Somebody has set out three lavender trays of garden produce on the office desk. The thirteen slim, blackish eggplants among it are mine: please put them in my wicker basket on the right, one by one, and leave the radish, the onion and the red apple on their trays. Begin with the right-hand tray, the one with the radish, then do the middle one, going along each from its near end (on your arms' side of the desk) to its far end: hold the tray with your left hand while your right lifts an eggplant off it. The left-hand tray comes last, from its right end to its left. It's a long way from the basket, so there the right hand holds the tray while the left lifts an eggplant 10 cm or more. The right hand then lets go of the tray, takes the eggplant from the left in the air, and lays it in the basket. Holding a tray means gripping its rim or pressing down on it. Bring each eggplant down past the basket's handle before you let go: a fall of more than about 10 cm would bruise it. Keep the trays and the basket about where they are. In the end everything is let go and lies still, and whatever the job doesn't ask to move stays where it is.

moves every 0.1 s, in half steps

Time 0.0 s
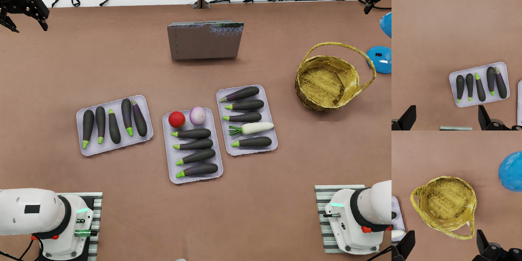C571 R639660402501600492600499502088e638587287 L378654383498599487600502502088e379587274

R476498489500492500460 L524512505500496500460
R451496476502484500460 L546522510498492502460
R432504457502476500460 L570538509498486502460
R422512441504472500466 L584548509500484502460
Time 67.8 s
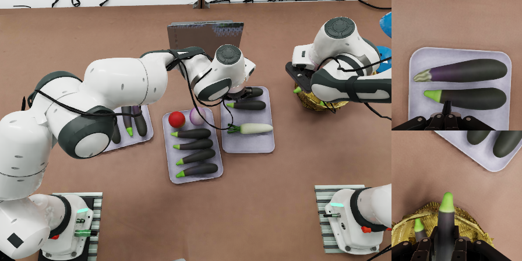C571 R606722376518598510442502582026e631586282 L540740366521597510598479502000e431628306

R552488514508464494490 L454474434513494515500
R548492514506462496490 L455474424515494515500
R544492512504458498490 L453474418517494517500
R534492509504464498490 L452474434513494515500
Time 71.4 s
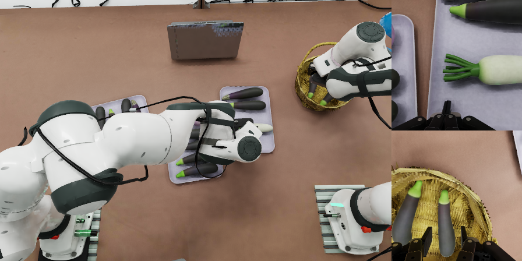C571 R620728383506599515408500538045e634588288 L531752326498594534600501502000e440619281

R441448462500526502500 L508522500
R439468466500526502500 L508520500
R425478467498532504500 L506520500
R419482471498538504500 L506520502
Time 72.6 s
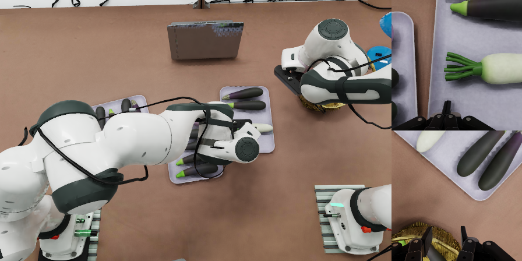C571 R589722374507599509436497577045e629587283 L531754326499594534600500501000e440620281

R412520491496540504500 L508514500
R424520493496534504500 L506514500
R418524491496536504500 L504514500
R414526489494540504500 L504514500
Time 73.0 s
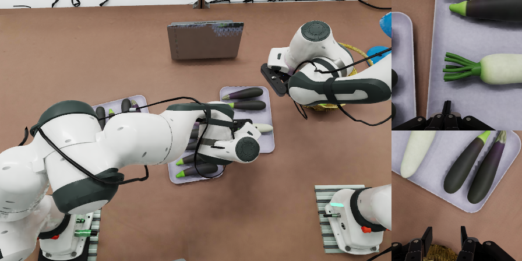C571 R578724372506600507451497587045e626588287 L531754326499594534600500501000e440620282

R426524491496536502500 L504514500
R418526489496538502500 L504514500
R412528487496540502500 L504514500
R424524489496534502500 L504514500
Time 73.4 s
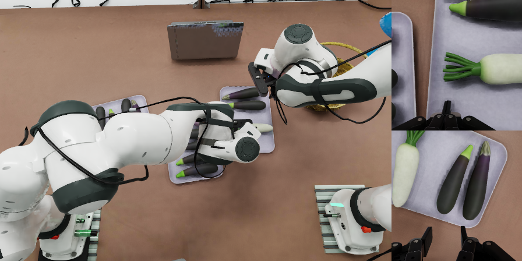C571 R567727369505600504467498595045e623591292 L531754326499594534600500501000e440620282

R420526487496536502500 L504514500
R424526489496536502500 L504514500
R426524489496536502500 L504514500
R444520494496526502500 L504514500
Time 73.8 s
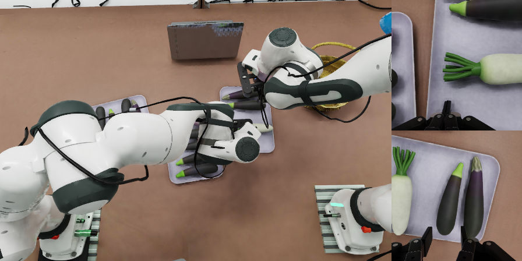C571 R557730367504600502483499599045e620593296 L531754326499594534600500501000e440620282

R450516496498522502500 L504514500
R456512498498520500500 L504514500
R458510498498520500500 L504514500
R458508496498518500500 L504514500
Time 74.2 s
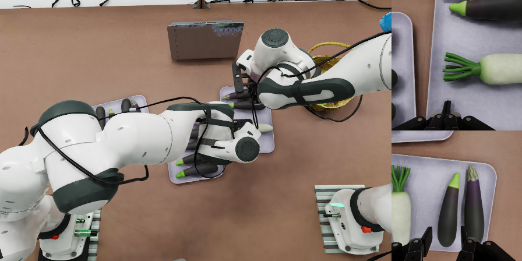C571 R552732367502600501492499600045e618595298 L531754326499594534600500501000e440620282

R462508499498516500500 L504514500
R466508499498514500500 L504514500
R470510499498514500500 L504514500
R470510497498512498500 L504514500
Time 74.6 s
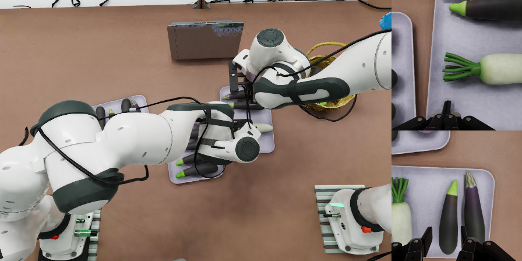C571 R548732367502600500497500600045e616596299 L531754326499594534600500501000e440620282

R472510497498512498500 L504514500
R476508497498510498500 L504514500
R482506499500508498500 L504514500
R488506500500506498500 L504514500
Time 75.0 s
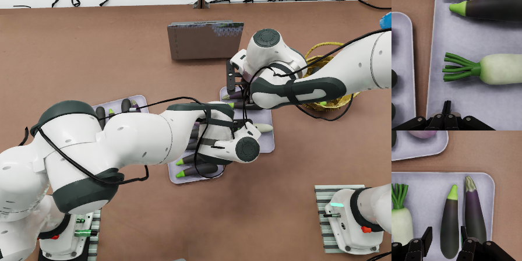C571 R546732366502600500500500600045e615597300 L531754326499594534600500501000e440620282

R490504500 L504514498
R490504500 L504514498
R490504500 L502514498
R492504500 L502514498
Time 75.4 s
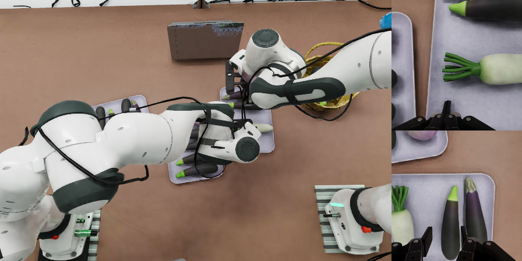C571 R545733366502600500501500600045e615597300 L531754326499594534600500501000e440620282

R496504502 L502514498
R500504504 L502514498
R504502506 L502514498
R506500504 L502514498
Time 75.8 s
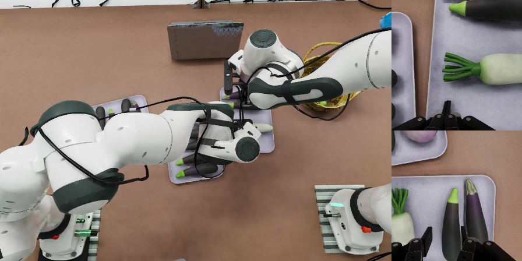C571 R545733366502600499502501600045e614597301 L531754326499594534600500501000e440620282

R504500502 L502514498
L502514498
L502514498
L502514498
L502514498
R504498502 L502514498
R504498502 L502514498
L502514498
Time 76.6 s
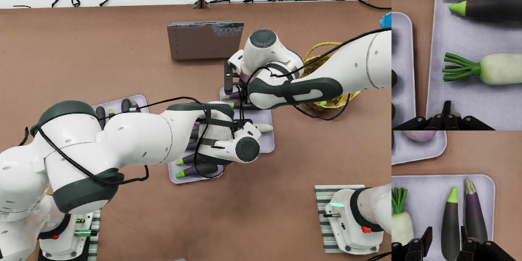C571 R545733366502600500502500600045e614597301 L531754326499594534600500501000e440620282

L502514498
L502514498
L502514498
R494506504504502500500 L502514498
R486512507510504500500 L502514498
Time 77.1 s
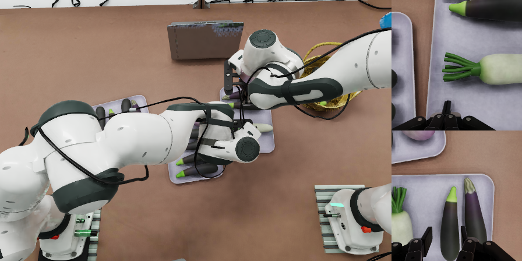C571 R545733367503600501502499600045e614597301 L531754326499594534600500501000e440620282

R484516503514506503500 L502514498
R484522499516506503500 L502514498
R490526492516506505500 L502514498
R498528490514508505500 L502514498
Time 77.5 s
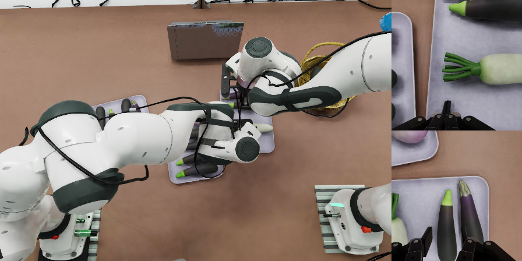C571 R543735367504600508506491599045e612598300 L531754326499594534600500501000e440620282

R502550490510506504500 L502514498
R506572494506502504500 L502514498
R506588498 L502514498
R504596502 L502514498
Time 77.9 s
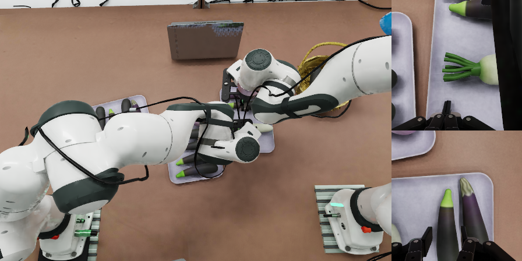C571 R545743367504599512507488599045e610600302 L531754326499594534600500501000e440620282

R502582502 L502514498
R498566504 L502514498
R494540504 L502514498
R490520506 L502514498
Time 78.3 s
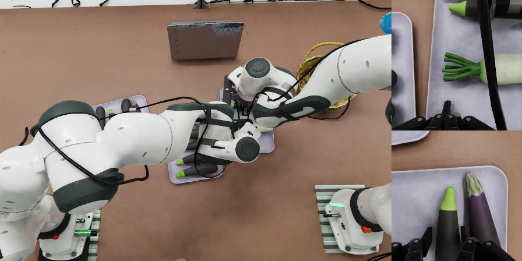C571 R547753366504599511507489599045e608604307 L531754326499594534600500501000e440620282

R488508506502500504460 L502514498
R488502506502500504460 L502514498
R490502504502500504460 L502514498
R492504504502500504467 L502514498
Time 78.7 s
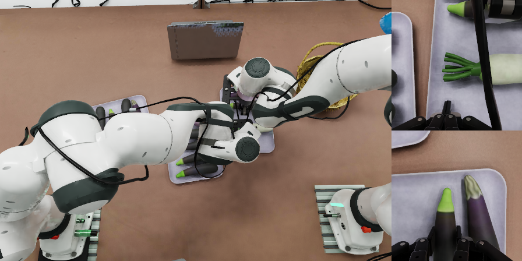C571 R546753367503599512507488599032e607605307 L531754326499594534600500501000e440620282

R496504502500500502468 L502514498
R500504500500500502468 L502514498
L502514498
R502502498 L502514498
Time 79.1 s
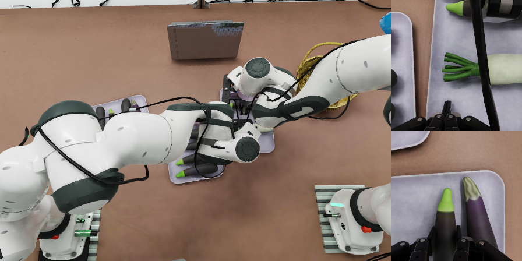C571 R545753367502599512507488599032e607604307 L531754326499594534600500501000e440620282

R504484496 L502514498
R504464494 L502514498
R514430493 L502514498
R522396493 L502514498
R548372490 L502514498
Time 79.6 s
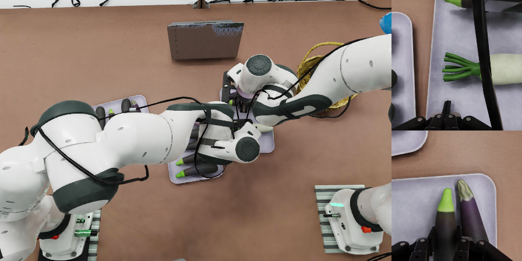C571 R544747369501599514508486599032e609602305 L531754326499594534600500501000e440620282

R577362485 L502514498
R601366476 L502514498
R615376470494500496490 L502514498
R591412463494500498490 L502514498
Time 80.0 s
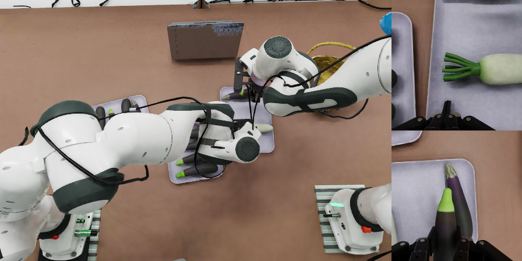C571 R555730372502599514508486599032e618594296 L531754326499594534600500501000e440620282

R560444460 L502514498
R534472459494498498490 L502514498
R519486463492496498490 L502514498
R515490469492498500490 L502514498
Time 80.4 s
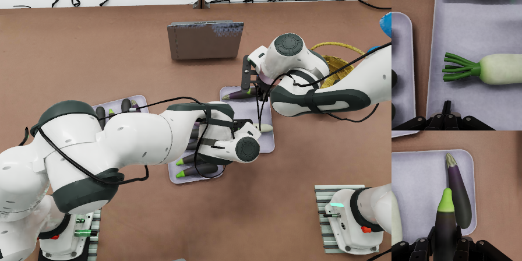C571 R559727370502599514508486599032e621591291 L531754326499594534600500501000e440620282

R515486475494498500490 L502514498
R513484478 L502514498
R513484484 L502514498
R508488490 L502514498
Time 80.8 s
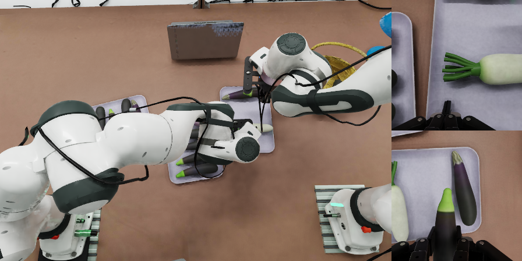C571 R560726367502599512508488599032e622590289 L531754326499594534600500501000e440620282

R504494496 L502514498
L502514498
R498504502 L502514498
R496504502 L502514498
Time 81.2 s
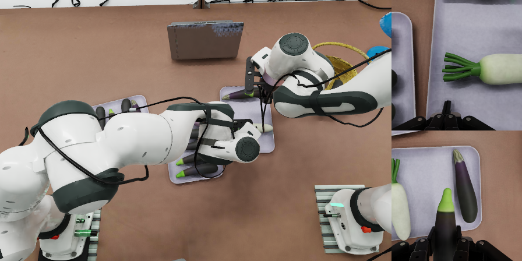C571 R561725367502599512507488599031e623589287 L531754326499594534600500501000e440620282

R496504504 L502514498
R496504504 L502514498
R496504504 L502514498
R496504504 L502514498
R496504504 L502514498
R496504504 L502514498
R496504504 L502514498
R522504511496490498490 L502514498
R547504518494478494490 L502514498
R573504529492468490490 L502514498
R589500533490464488490 L502514498
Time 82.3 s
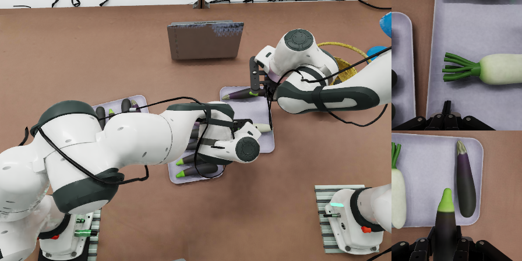C571 R568725369504599510495490599031e624589288 L531754326499594534600500501000e440620282

R579498529492470490490 L502514498
R577494531492468490490 L502514498
R579490531492466490490 L502514498
R569490529492470490490 L502514498
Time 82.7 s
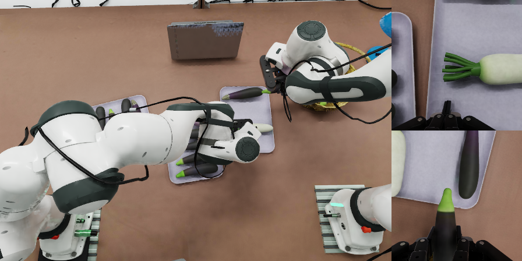C571 R580726374507600507478495597031e626589289 L531754326499594534600500501000e440620282

R575488533492468490490 L502514498
R579486535492464488490 L502514498
R571486533494468488490 L502514498
R577488533494466488490 L502514498
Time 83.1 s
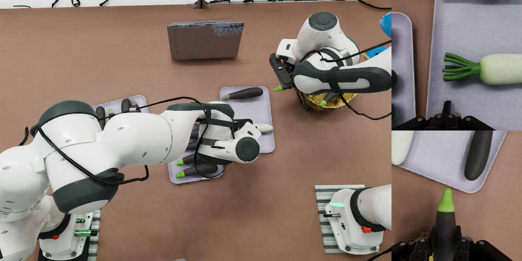C571 R590725378510599504462500592031e628589290 L531754326499594534600500501000e440620282

R585488533495462486490 L502514498
R577490527495468486490 L502514498
R587490523495466484490 L502514498
R593490518495462482490 L502514498
